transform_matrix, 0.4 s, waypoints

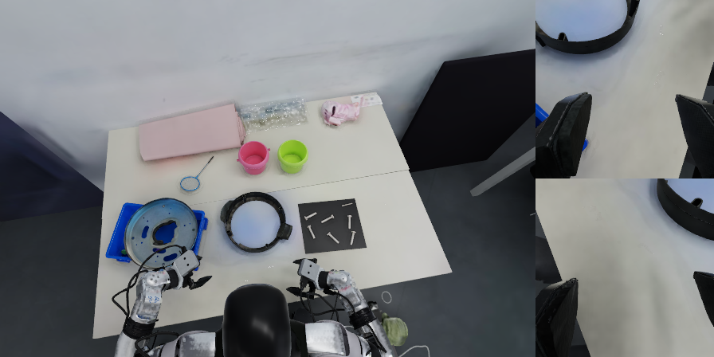R 172 -101 82, 25 79 -56, 93 -36 -10, 83. L 203 164 159, 31 -65 -69, -87 -49 7, 58. Camera 40 -27 1061, 44 -2 -90, -7 -100 -2
right matrix: 0.285 0.926 0.246 0.172 0.498 -0.362 0.788 -0.101 0.819 -0.102 -0.565 0.082; gripper: 0.083
left matrix: 0.384 -0.871 0.307 0.203 -0.581 -0.486 -0.653 0.164 0.718 0.072 -0.693 0.159; gripper: 0.058

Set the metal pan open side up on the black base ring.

left matrix: 0.473 -0.741 0.477 0.238 -0.657 -0.657 -0.369 0.255 0.587 -0.139 -0.797 0.161; gripper: 0.044
